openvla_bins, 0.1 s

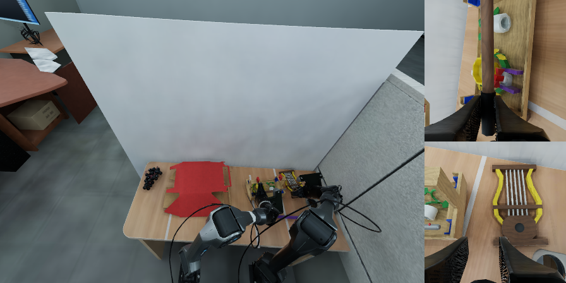R 452 253 896, -10 18 98, 99 -9 12, 32. L 247 276 908, 8 -8 99, 13 99 7, 15. Camera 924, 3 -69 -72

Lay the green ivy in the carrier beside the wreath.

128 128 128 128 128 128 82 128 128 128 128 128 128 0
